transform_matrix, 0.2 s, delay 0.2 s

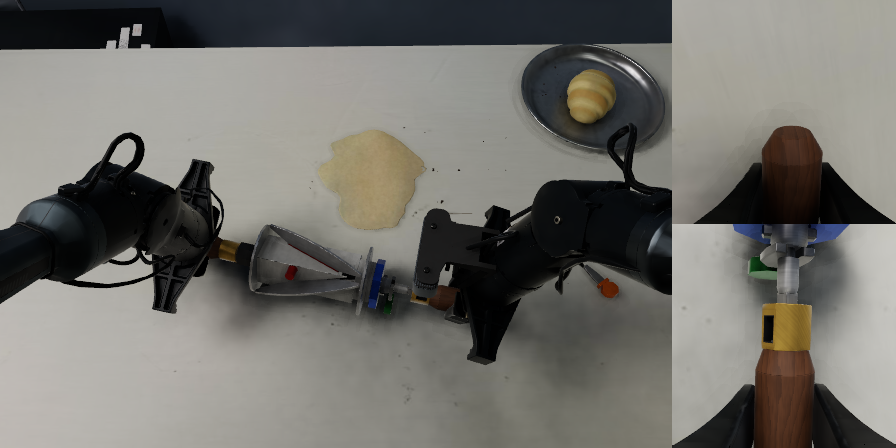R 304 -116 44, 9 25 -96, 97 -24 3, 28. L 382 178 36, 33 -5 -94, 92 -23 33, 28. Camera 66 22 640, 49 -1 -87, -1 -100 0
right matrix: 0.224 0.970 0.089 0.304 0.939 -0.240 0.248 -0.116 0.262 0.028 -0.965 0.044; gripper: 0.028
left matrix: 0.233 0.915 0.328 0.382 0.972 -0.231 -0.045 0.178 0.034 0.330 -0.943 0.036; gripper: 0.028

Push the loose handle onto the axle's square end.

right matrix: 0.231 0.968 0.100 0.307 0.932 -0.249 0.264 -0.097 0.281 0.032 -0.959 0.044; gripper: 0.000
left matrix: 0.239 0.917 0.320 0.382 0.970 -0.238 -0.044 0.176 0.035 0.322 -0.946 0.036; gripper: 0.000
